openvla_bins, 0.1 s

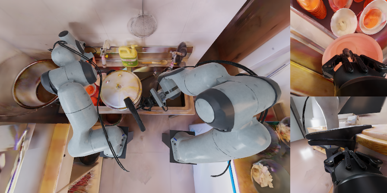R -54 92 780, -86 50 5, -48 -84 26, 0. L -543 -325 1029, 2 29 96, -83 54 -15, 25. Camera 911, -2 -28 -96

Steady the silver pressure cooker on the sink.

128 128 128 128 128 128 0 128 128 128 128 128 128 0
